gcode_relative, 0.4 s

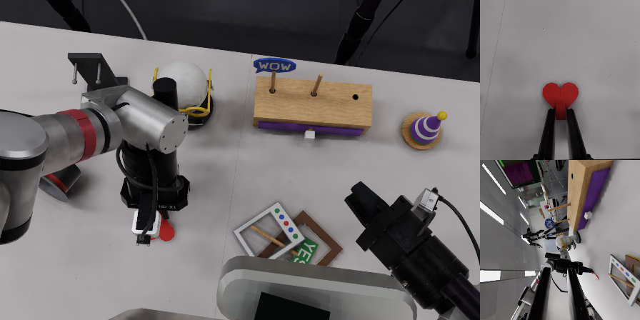R 284 -155 166, 68 70 -18, -34 9 -94, 22. L 240 179 19, -47 -4 -88, -8 100 0, 13. Camera 129 11 934, 24 3 -97, 13 -99 0

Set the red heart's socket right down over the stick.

T1 G91 G1 X0.0 Y1.6 Z-0.2 A-0.9 B-0.4 C0.9 S23.0
T2 G91 G1 X-0.3 Y-0.4 Z3.7 A-0.2 B-0.1 C-0.1 S0.0
